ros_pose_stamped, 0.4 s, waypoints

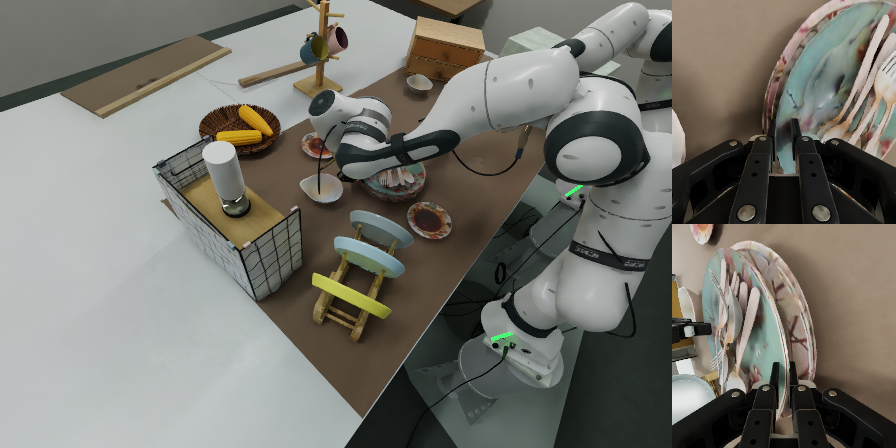R 510 171 54, 23 67 -70, -23 -67 -71, 11. L 585 374 48, -18 -47 -87, -27 -82 50, 16. Camera 263 988 723, 31 -50 -81, -74 -66 11
right_pose: {position: {x: 0.5103, y: 0.1709, z: 0.0542}, orientation: {x: -0.911, y: 0.152, z: -0.065, w: 0.379}}
right_gripper: {position: 0.0110}
left_pose: {position: {x: 0.5847, y: 0.3740, z: 0.0480}, orientation: {x: 0.953, y: -0.157, z: -0.050, w: 0.255}}
left_gripper: {position: 0.0164}

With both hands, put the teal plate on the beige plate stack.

right_pose: {position: {x: 0.5129, y: 0.1692, z: 0.0417}, orientation: {x: -0.911, y: 0.158, z: -0.063, w: 0.376}}
right_gripper: {position: 0.0294}
left_pose: {position: {x: 0.5878, y: 0.3730, z: 0.0454}, orientation: {x: 0.951, y: -0.166, z: -0.050, w: 0.257}}
left_gripper: {position: 0.0298}
